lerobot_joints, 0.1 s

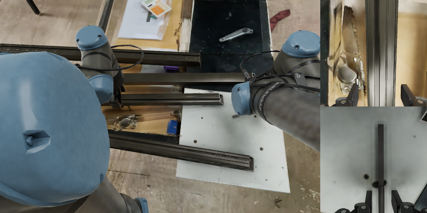R joints -75 -103 -126 -42 88 -101, 471 -269 30, -1 0 -100, 90 44 0, 30. L joints -73 -101 -129 -42 87 -79, 453 234 33, 0 -3 -100, 99 10 0, 62. Camera 71 0 759, 44 10 -89, 12 -99 -6
{"right_j1.pos": -75.0, "right_j2.pos": -103.1, "right_j3.pos": -125.7, "right_j4.pos": -42.0, "right_j5.pos": 88.4, "right_j6.pos": -101.3, "right_grip.pos": 34, "left_j1.pos": -73.2, "left_j2.pos": -101.0, "left_j3.pos": -128.6, "left_j4.pos": -42.1, "left_j5.pos": 87.2, "left_j6.pos": -79.5, "left_grip.pos": 70}

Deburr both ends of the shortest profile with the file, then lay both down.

{"right_j1.pos": -75.0, "right_j2.pos": -98.1, "right_j3.pos": -123.4, "right_j4.pos": -49.1, "right_j5.pos": 88.4, "right_j6.pos": -101.3, "right_grip.pos": 34, "left_j1.pos": -73.1, "left_j2.pos": -95.7, "left_j3.pos": -126.2, "left_j4.pos": -49.5, "left_j5.pos": 87.2, "left_j6.pos": -79.4, "left_grip.pos": 71}
